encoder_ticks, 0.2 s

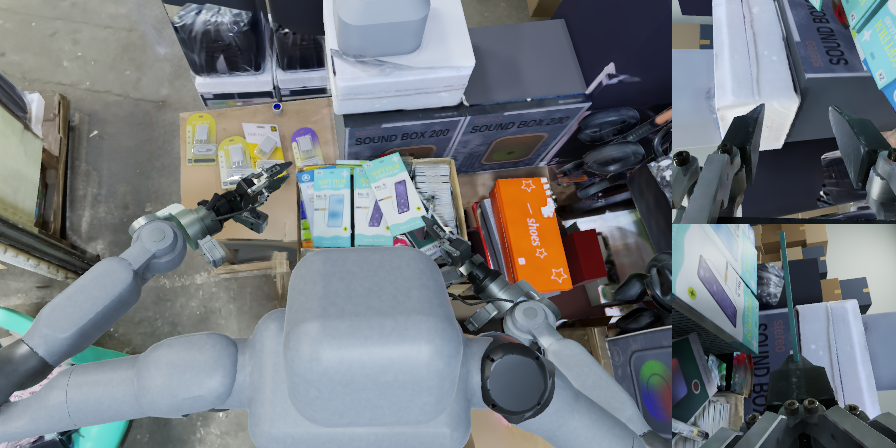R joints -133 38 54 135 -54 12 23, 318 -159 349, 77 63 -6, 6 3 100, 3. L joints -22 8 74 -134 20 -14 -4, 403 133 411, 62 -75 -24, -16 18 -97, 44. Camera -18 29 1316, 32 0 -95, 0 -100 0
531,2477,2658,3580,1433,2181,2314,3,1803,2136,2885,523,2279,1884,2003,44

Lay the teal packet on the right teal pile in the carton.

637,2421,2572,3591,1451,2133,2278,0,1803,2136,2885,523,2279,1884,2003,45
